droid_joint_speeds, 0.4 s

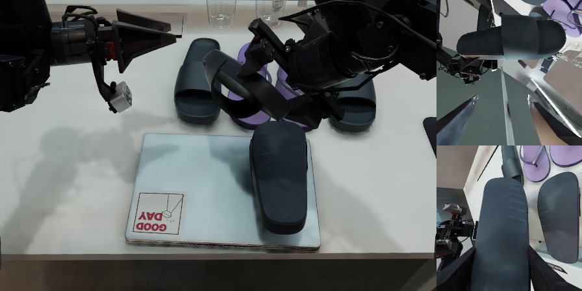R joints 33 84 85 -50 -15 63, 304 -48 253, 35 57 -74, -28 -69 -67, 71. L joints -9 92 61 28 71 157, 374 83 296, 17 -98 -1, 87 16 -46, 87. Camera -119 12 674, 62 -1 -79, 0 -100 1

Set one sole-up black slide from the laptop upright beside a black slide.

[-0.57, 0.10, 0.26, -0.16, -0.84, 0.00, 0.65, -0.10, 0.04, 0.02, 0.03, -0.10, -0.01, 0.00]
